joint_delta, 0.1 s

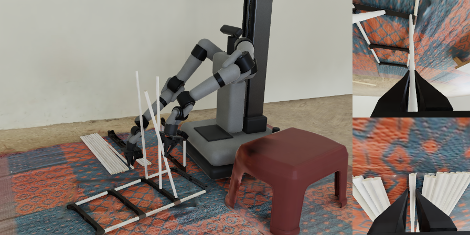R joints -33 2 -38 -32 -53 3 -50, 524 -126 13, 10 3 -99, 97 20 11, 16. L joints -78 56 -90 -80 -43 -26 -38, 471 338 275, 30 16 -94, -46 89 0, 11. Camera 915 1701 966, -32 -88 -34, -94 34 0

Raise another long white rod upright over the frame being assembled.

R499502495503504506505501 L500500500500500500500489
